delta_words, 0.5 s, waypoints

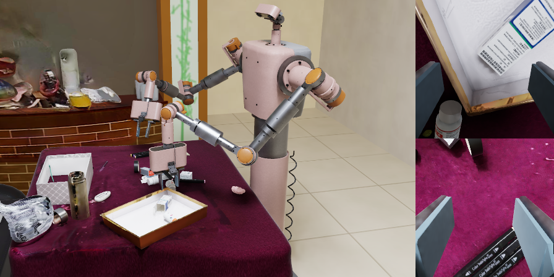R -311 720 2026, -14 88 -46, -96 -1 26, 40. L -151 772 1591, 0 100 0, -88 0 -47, 59. Camera 857, 0 34 94, 100 0 0

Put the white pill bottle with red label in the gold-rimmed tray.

R right 0 open 1 L left 5 down 11 away 130 cw 12 tipright 1 open 1
